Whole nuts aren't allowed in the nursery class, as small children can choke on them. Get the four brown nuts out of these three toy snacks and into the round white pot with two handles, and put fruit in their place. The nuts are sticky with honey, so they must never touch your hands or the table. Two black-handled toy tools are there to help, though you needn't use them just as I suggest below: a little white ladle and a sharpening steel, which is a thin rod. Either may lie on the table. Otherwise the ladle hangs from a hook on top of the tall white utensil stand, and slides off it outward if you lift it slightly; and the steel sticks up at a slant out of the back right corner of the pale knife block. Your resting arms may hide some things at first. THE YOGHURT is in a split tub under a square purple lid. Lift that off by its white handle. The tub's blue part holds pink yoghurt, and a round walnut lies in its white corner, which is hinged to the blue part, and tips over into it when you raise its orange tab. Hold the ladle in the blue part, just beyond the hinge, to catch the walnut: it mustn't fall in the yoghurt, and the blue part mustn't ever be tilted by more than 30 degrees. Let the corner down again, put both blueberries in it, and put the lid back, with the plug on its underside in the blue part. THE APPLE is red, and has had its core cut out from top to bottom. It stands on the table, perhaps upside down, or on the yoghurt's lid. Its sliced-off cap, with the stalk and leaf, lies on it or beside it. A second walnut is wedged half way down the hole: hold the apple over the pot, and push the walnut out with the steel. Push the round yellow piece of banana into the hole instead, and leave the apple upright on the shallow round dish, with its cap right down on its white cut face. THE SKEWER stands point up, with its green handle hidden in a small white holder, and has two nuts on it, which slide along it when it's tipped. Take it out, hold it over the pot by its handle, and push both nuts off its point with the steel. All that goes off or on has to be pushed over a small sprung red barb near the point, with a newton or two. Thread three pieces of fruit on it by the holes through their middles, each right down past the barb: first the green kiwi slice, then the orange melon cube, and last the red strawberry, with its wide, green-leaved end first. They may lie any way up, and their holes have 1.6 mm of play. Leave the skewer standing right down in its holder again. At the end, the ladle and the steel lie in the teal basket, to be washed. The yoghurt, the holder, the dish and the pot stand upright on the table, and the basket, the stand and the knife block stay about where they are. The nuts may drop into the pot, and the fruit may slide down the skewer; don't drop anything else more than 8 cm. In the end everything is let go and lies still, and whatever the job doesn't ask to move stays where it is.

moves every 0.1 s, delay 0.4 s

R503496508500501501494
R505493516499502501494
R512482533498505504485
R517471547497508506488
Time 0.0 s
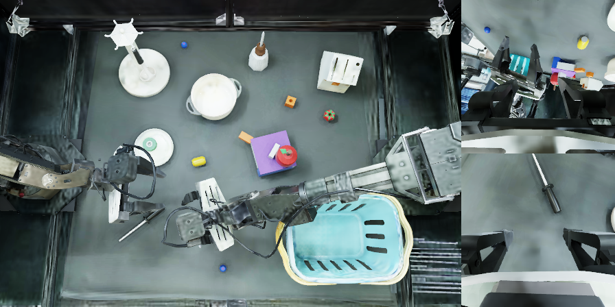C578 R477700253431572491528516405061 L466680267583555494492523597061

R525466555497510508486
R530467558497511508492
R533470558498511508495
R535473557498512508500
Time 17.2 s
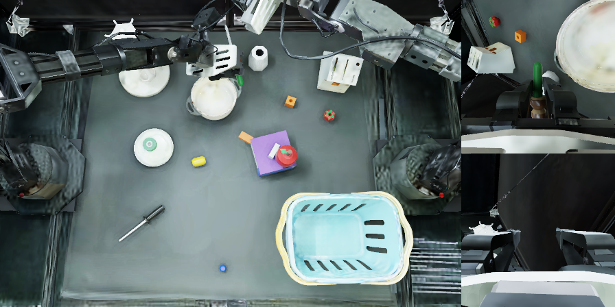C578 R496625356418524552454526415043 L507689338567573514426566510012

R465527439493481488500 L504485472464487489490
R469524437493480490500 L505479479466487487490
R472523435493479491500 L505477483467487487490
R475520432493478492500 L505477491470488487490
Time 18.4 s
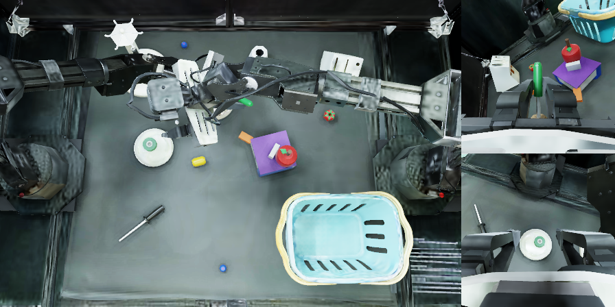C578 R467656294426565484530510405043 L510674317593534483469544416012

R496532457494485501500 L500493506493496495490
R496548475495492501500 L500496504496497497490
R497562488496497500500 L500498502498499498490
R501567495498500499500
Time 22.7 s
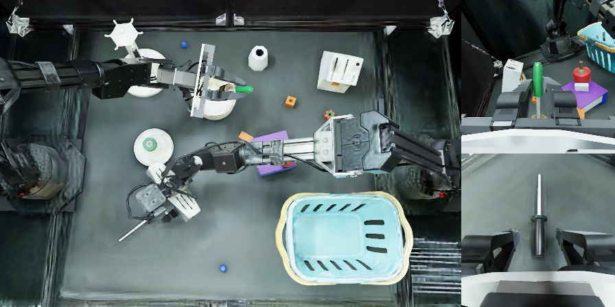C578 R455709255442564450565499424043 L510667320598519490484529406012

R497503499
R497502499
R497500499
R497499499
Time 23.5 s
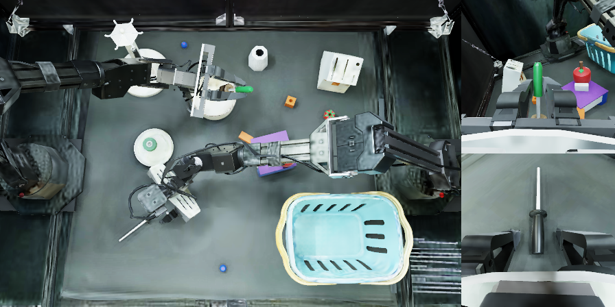C578 R454713255441564450564499423043 L510667320598519490484529406012

hold
R500500499500500500460
R500499499500500500460
R500500500500500500470
R500500503500501500485
R500499502500501500485
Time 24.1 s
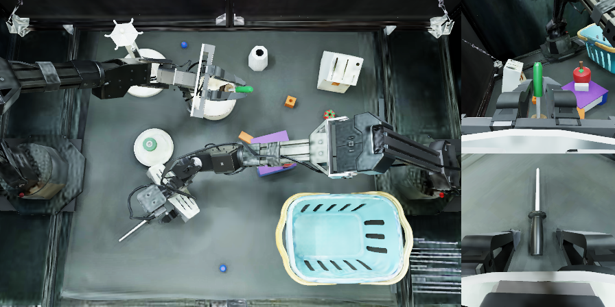C578 R454713255441564450564499423036 L510667320598519490484529406012

R500499503500501500485
R501500502
hold
hold
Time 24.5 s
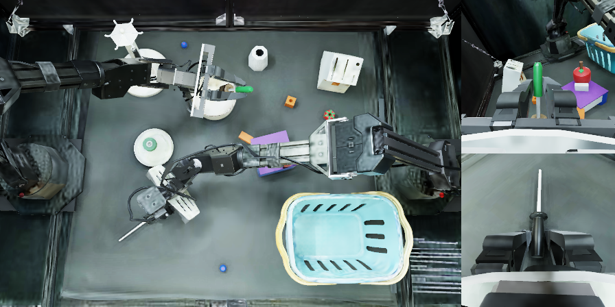C578 R454713254441564450564500424015 L510667320598519490484529406012

hold
hold
hold
hold
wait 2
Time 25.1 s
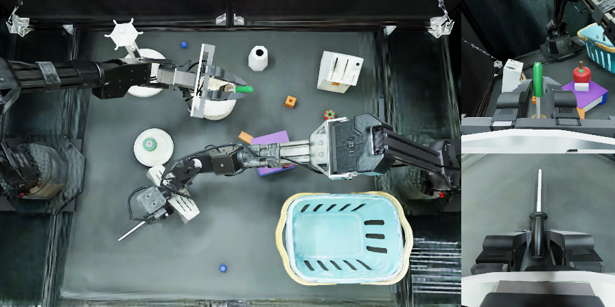C578 R454713254441563450564500423015 L510667320598519490484529406012

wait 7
R499495500
R500490500
R500477501
R500463501
R505456504500500502490
R509455509501500502490
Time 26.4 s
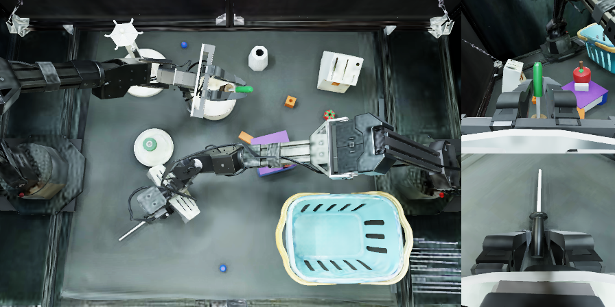C578 R454713254441564451564500423015 L510667320598519490484529406012

R521460516503501502490
R530464523504501501490
R542464525504501502490
R549467526505501502490
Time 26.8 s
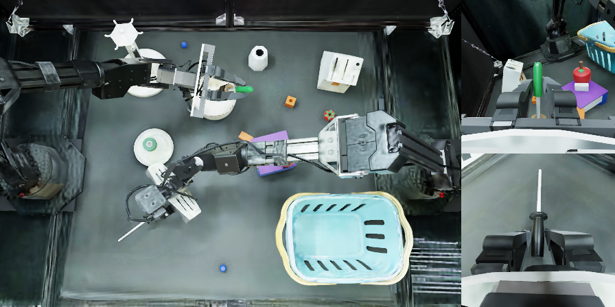C578 R456704255442565451565500424015 L510667320598519490484529406012

R555470524505501501490
R557474521504500501490
R560481519505500500490
R561485519505500500490
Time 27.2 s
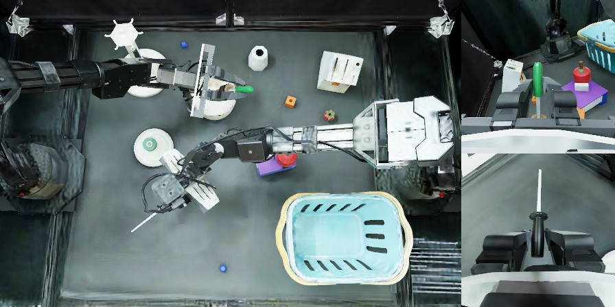C578 R468693262442567454565504424015 L510667320598519490484529406012

R557486523506500499490
R552485528508500499490
R547483537510500498490
R545482543512501496490
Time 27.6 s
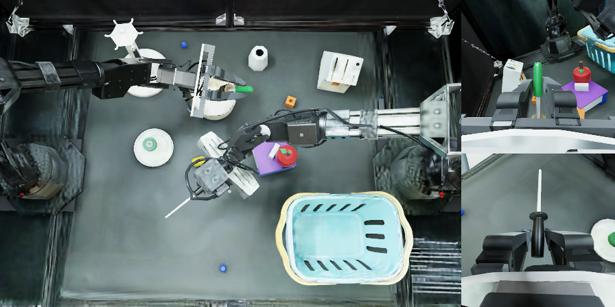C578 R489684269442570458565509425015 L510667320598519490484529406012

R546483546512502494490
R547484544513502493490
R544487543512502493490
R541490542512503492490
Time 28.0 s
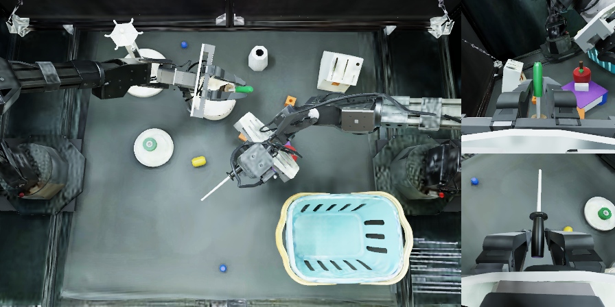C578 R507677280442574466566518427015 L510667320598519490484529406012

R523495547510504492490
R506499552509504491490
R489502556508504493490
R480506557507503493490
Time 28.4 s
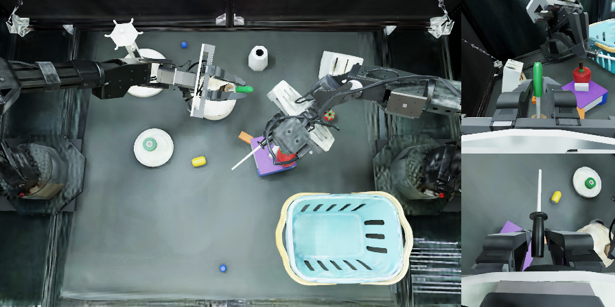C578 R522670293446581477567525430015 L510667320598519490484529406012

R479508550506502494490
R482508544504502495490
R486507534503501497490
R489506527502501497490
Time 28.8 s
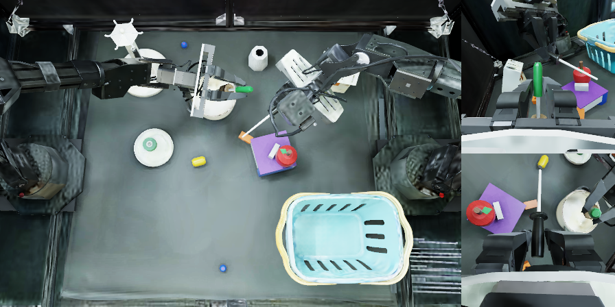C578 R527668312454588492566528431015 L510667320598519490484529406012

R491505519
R492504513
R493503509
R495503506
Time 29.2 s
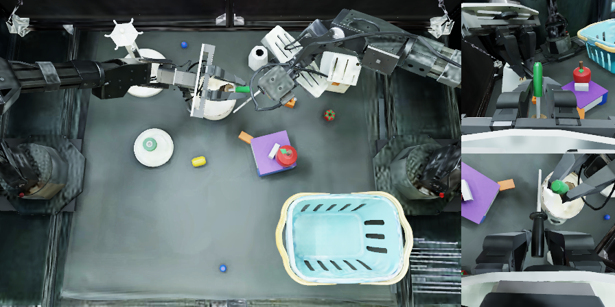C578 R522670326458591498567529431015 L510667320598519490484529406012

R495503504
R495503504
R495503504
R495503504
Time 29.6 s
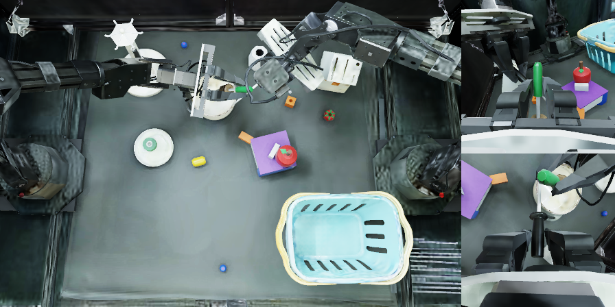C578 R521670329460591498567528431015 L510667320598519490484529406012

R497502503
R498500502
R498500501
hold
hold
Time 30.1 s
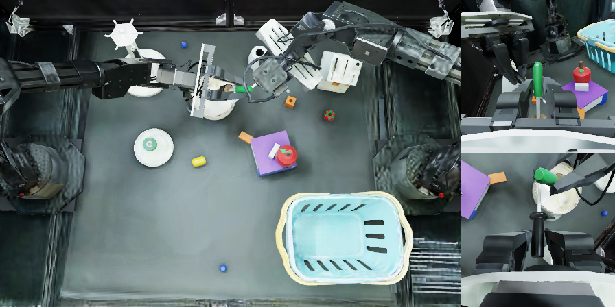C578 R521671330460592498567528431015 L510667320598519490484529406012

hold
hold
hold
R498499500
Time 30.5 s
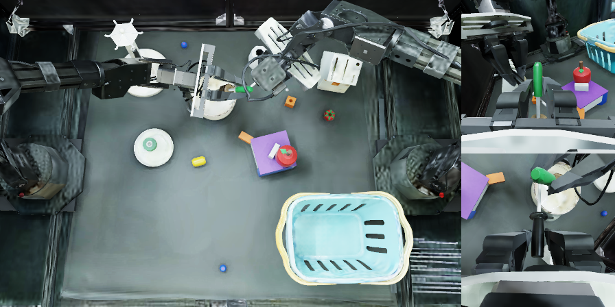C578 R520671330460591498567528431015 L510667320598519490484529406012

R497498501
R493497501
R491497501
R491498502
R490500502501501499490
R491503501
R491505501
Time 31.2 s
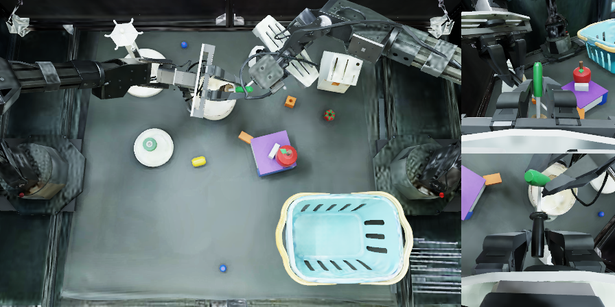C578 R519670331459591498567529431015 L510667320598519490484529406012

R492508503
R492509504
R491510504
R491510504
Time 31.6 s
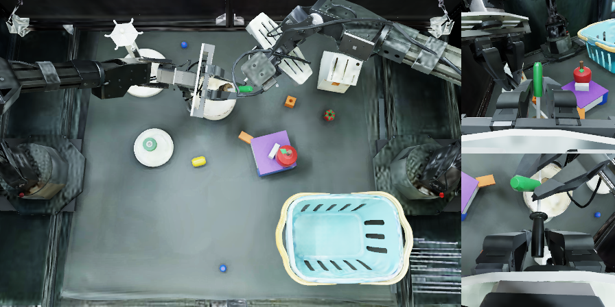C578 R516671332460592499567529431015 L510667320598519490485529406012

R491510504
R491511504
R491510504
R491510504
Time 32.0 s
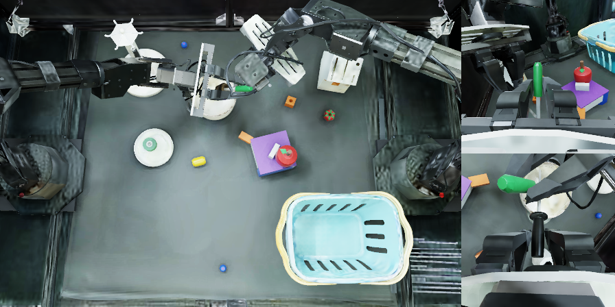C578 R513674334460592499566528431015 L510667321598519490485529406012

R491509504
R492508504
R493505502
R494505501
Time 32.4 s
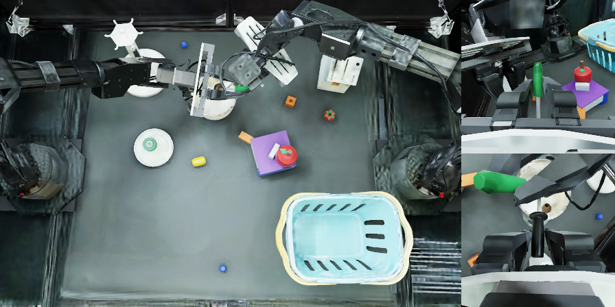C578 R510678335460592499566528430015 L510667321598519490485529406012

R494504501
R494505501
R495504501
R495502500
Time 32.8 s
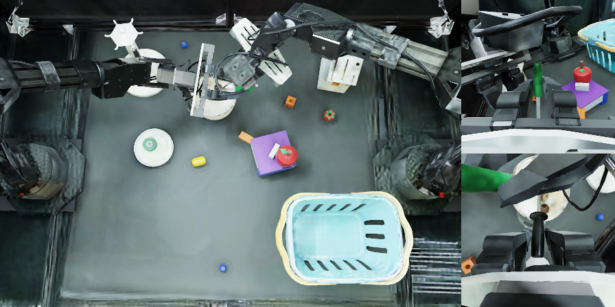C578 R508681337460592499566528430015 L510667320598519490485529406012

R497501499
R498499498
R499498498
R499499498
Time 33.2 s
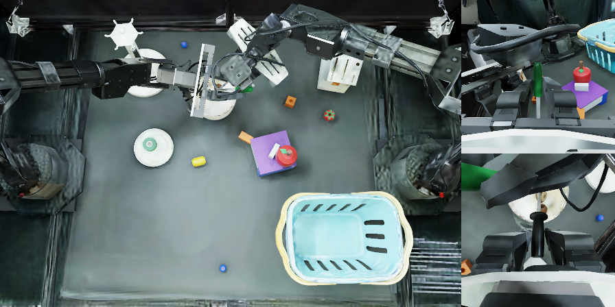C578 R507684338460592499566528430015 L510667320598519490484529406012

R499499498
R499499498
R500499498
R499498499
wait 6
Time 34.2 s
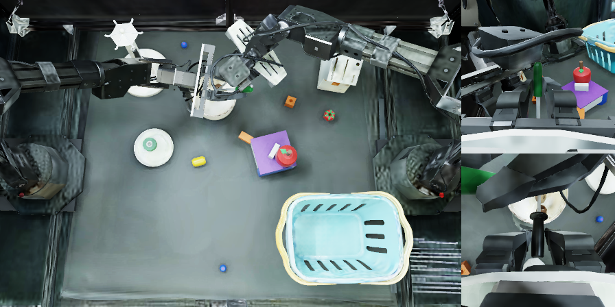C578 R506684338460592499566528431015 L510667320598519490484529406012

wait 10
R505496502
R510494504
R521490509
R531487513
R537484510 L500499500
R537484504 L500498500
R537482489 L501492501501500501490
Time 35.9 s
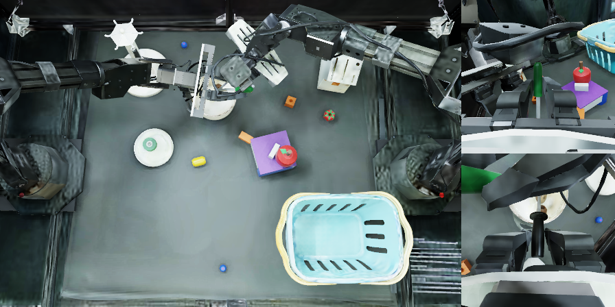C578 R507682338460592499567529432015 L510667320598519490484529406012

R539480479 L502486501503500501490
R545480468 L505487504511500502490
R550481463 L508491507518500503490
R552485460 L511503510526502506490
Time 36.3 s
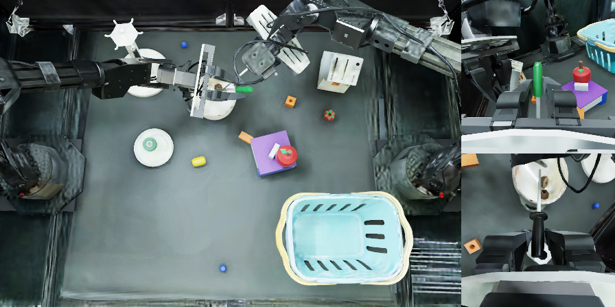C578 R518675340459591501566530431015 L510668320597520490484529406012

R552490457497501498490 L513512511531503509490
R543496451495502496490 L514519516535503511490
R535500445494503494490 L514525517537504512490
R526502437493503492490 L514524519538505513490
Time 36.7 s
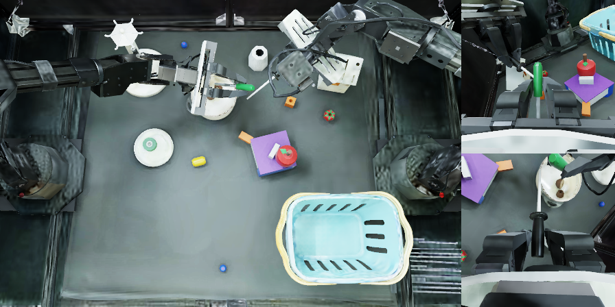C578 R532665330458591501567531432015 L511668322596527493482540410012

R522501433493503491490 L514522521537505513490
R525502435494505490490 L512518523537505513490
R530502437495506489490 L511516524537506513490
R538502443497508490490 L511512525538507514490
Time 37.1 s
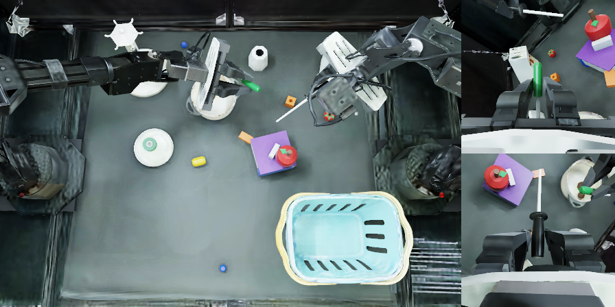C578 R547659313459591499565528429015 L514676328591542503470569434012

R544502448498510490490 L511510526538507514490
R550503458499512492490 L511505526538507514490
R553503465500514494490 L510503527538506515490
R553503479499517497490 L510499527538506515490
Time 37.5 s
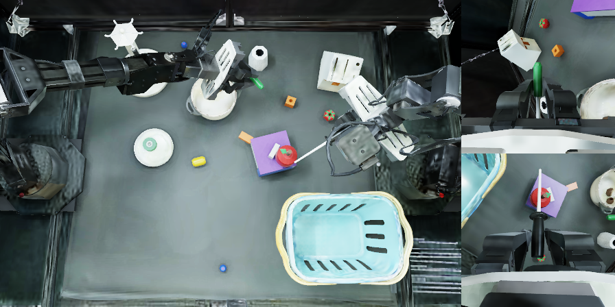C578 R556655290465594496560519423015 L517684336583553518453583471012

R552503488499517500490 L510496527538506516490
R544505500498519502490 L510492526537506516490
R536506507497519503490 L509488526536505515490
R514509501498517503490 L509485524534504515490
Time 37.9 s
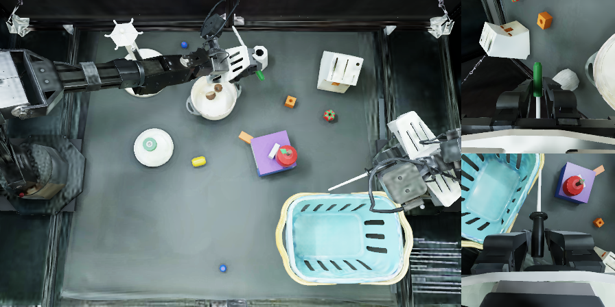C578 R574652274468595498546514412015 L519688345574557535436576511012

R496511492499513503490 L509483522534504515490
R475516475502507502490 L509481518530503513490
R462521463504504500490 L508481516527502511490
R458527457505502498490 L507481512522502509490
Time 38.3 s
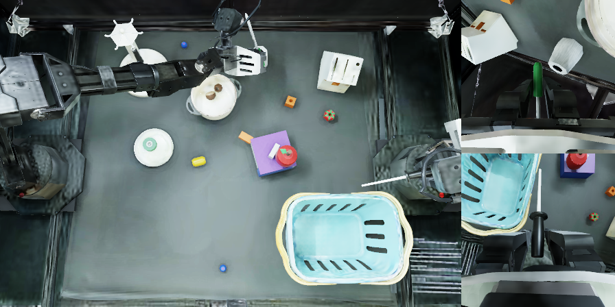C578 R589652272462592499523508403015 L521688354566553553425549544012

R460530459505502498490 L506482510519501508490
R466531466505502497490 L506487507515501506490
R471531472505501497490 L505491505512501504490
R478528480504501498490 L503497503507501503490
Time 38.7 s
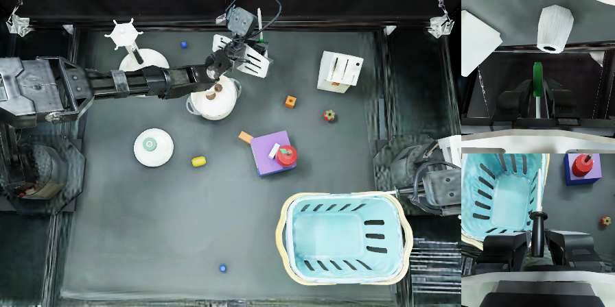C578 R583655263458591498515504401015 L522686360559545567421519558012

R482527486504501498490 L502500500505501501490
R487532491504501498490 L501503500503500501490
R490537495504502498490 L500506499
R493544499504501498490 L500505498
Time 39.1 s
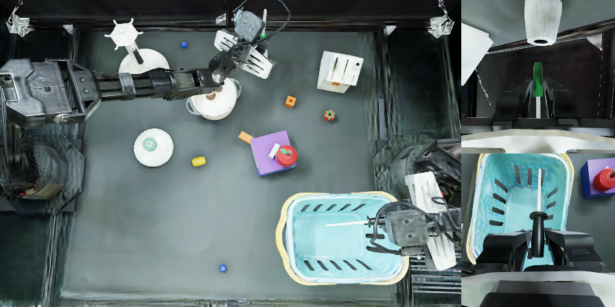C578 R572662250459591498515505401015 L523685362556541572420504560012

R496549502504501498490 L500502498
R497551504504501498490
R498552504504501498490
R498548505504501498490 L500496499
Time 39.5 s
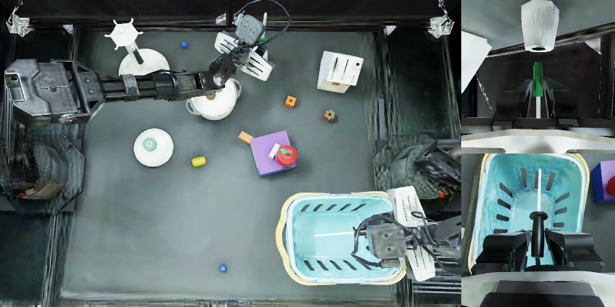C578 R569670246459591498515505401015 L523688363556540572420502560012

R499546505504501498490 L500496499
R500541506505501498490 L501496499
R501537506504500498490 L501498499
R501529507504500498490 L501498499
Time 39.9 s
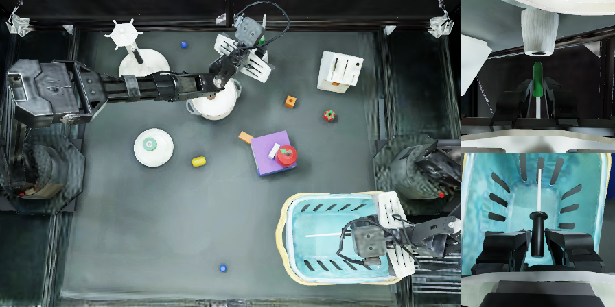C578 R568684245459591498515504401015 L522690362556540573420501561012

R502523507504500498490 L500497500
R502517507504500498490 L500498501
R502513507504500498490 L500498501
R503511507504500497490
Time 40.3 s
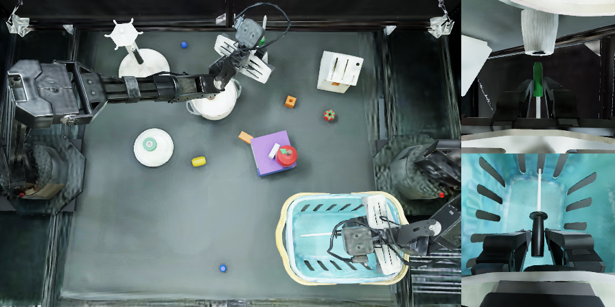C578 R568694245459591498514505401015 L522689362556540573421500561012

R502511507504501497490
R502510507504501498490
R502510508504501498490
R502508507503500498490
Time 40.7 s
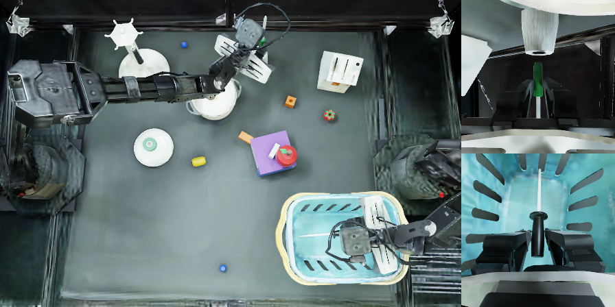C578 R567697245458591498515505401015 L523689362556539573421500561012

R501505504
R501502502 L500498501
hold
hold
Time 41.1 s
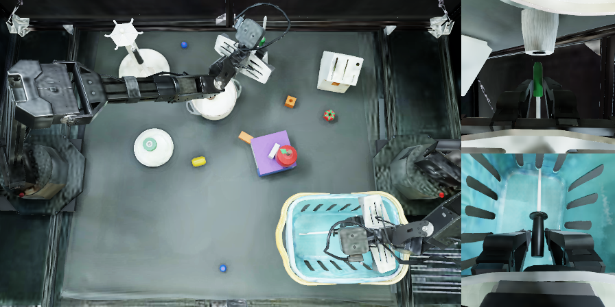C578 R568698246460592500514507401015 L523689362556539573421500561012

hold
L500499501
hold
L500503500
L501506501
L500507501
L499510501
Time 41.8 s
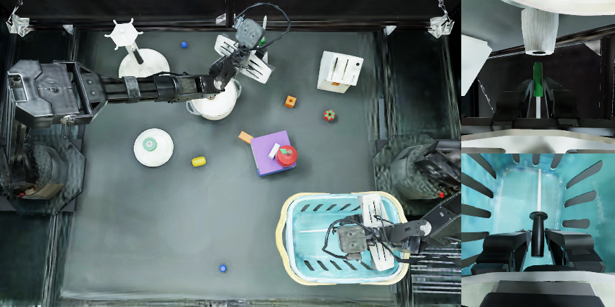C578 R568699247461592502514508401015 L523689362556539573421500561012

L499513501
L499516501
L498519501
L498519501
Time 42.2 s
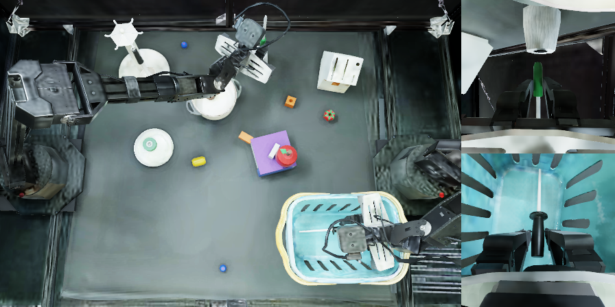C578 R568699247461592502514508401015 L523689362557538573421501561012

L498519501
L497519502
L497519501
L497517501
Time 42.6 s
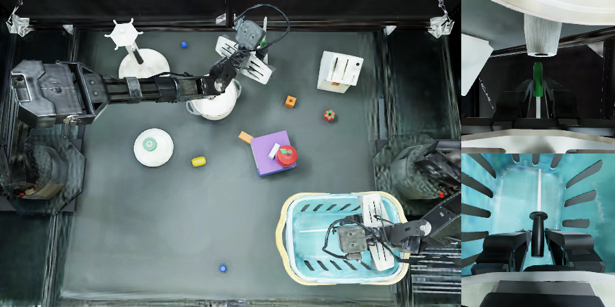C578 R568699247461592502514508401015 L523690362557538573421502561012

L497517501
L497517502
L497517501499500503490
L497517501499500503490
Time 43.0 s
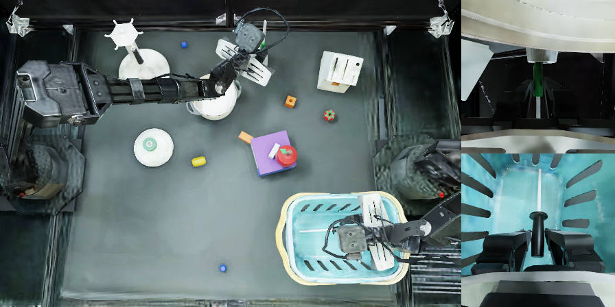C578 R568699247461592502514508401015 L523693362557538573421502561012

L497517501499500503490
L496517501499499503490
L496518501499499503490
L500500500500500500490
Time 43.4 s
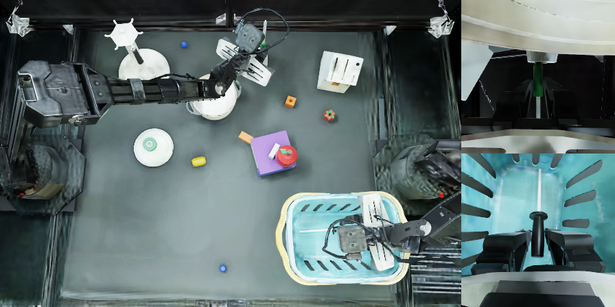C578 R568699247461592502514508401015 L524693362557537573421501561012

hold
hold
L499502500
L499499500
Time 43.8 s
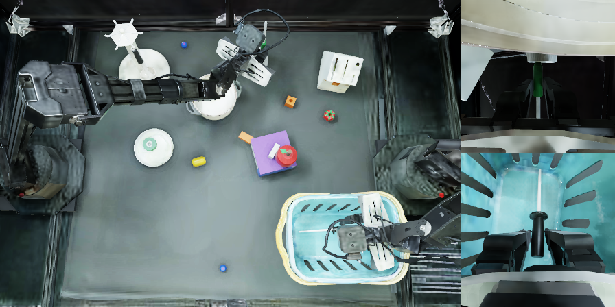C578 R568699247461592502514508401015 L524693362557536573421501562012

L498499500
R500500500500500500514 L496493500499499502490
R500499499500501500509 L495488500
R499488499500500501517 L489484495499500502490
R499479500500500500509 L485478492
R498462499499500501506 L476474487
R498449498 L470474483500500500490
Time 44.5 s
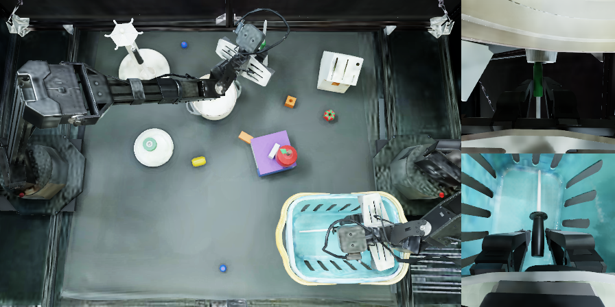C578 R568699247461592502514508401016 L523693362557538573421500561012

R498444498 L473478483
R499445498 L479482484
R499456498 L489489490
R500467498 L496492494
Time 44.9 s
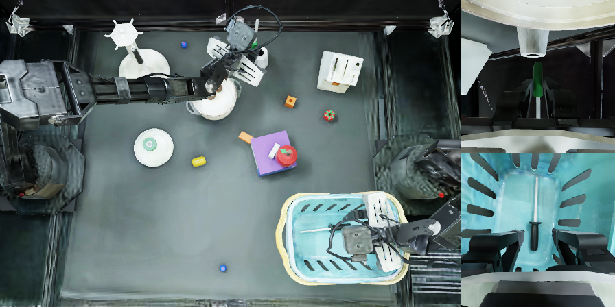C578 R568692247461592502515509402033 L516688359555541572421500561012

R499480498 L500495497
R499489498 L501495497
R498494498 L501493497
R498495498 L501494497
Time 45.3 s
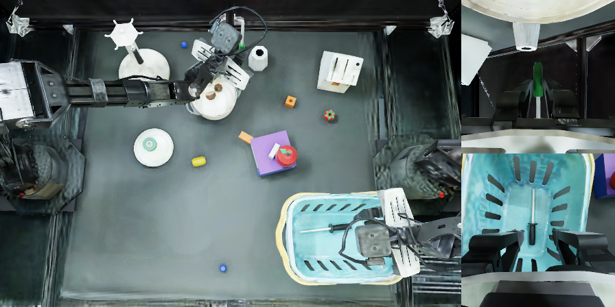C578 R568676248460592503514509401033 L510684355555542572420500561012

R498495497 L501495498
R497495497 L501497499
R498497498
R498497499
